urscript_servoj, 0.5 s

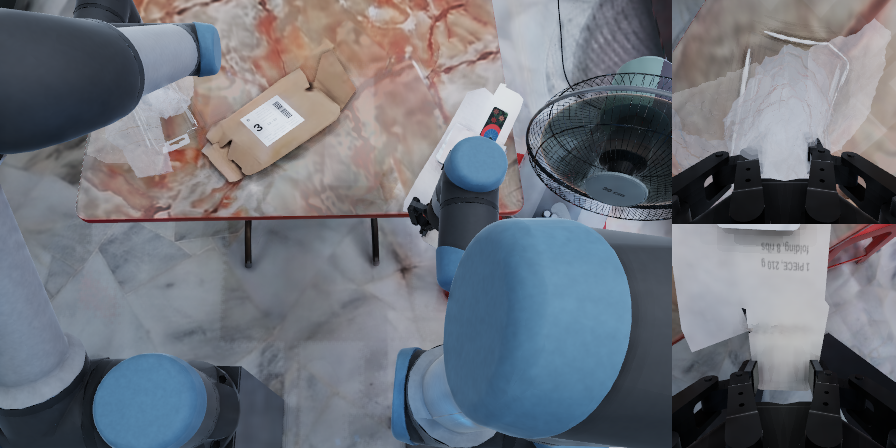R joints -186 -89 153 -155 -91 21, 302 -151 69, 3 -1 -100, -46 -89 0, 40. L joints -178 -57 104 -137 -90 -41, 596 400 67, 0 0 -100, 68 -74 0, 32. Camera -36 29 960, 37 0 -93, 2 -100 0
servoj([-3.2506, -1.5564, 2.6617, -2.7075, -1.5800, 0.3664]) # right
rq_move(135) # right
servoj([-3.1140, -1.0029, 1.8113, -2.3834, -1.5730, -0.7149]) # left
rq_move(160) # left

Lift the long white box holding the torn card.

servoj([-3.2499, -1.5604, 2.6588, -2.6998, -1.5786, 0.3630]) # right
rq_move(255) # right
servoj([-3.1115, -0.9991, 1.8132, -2.3827, -1.5751, -0.7119]) # left
rq_move(0) # left
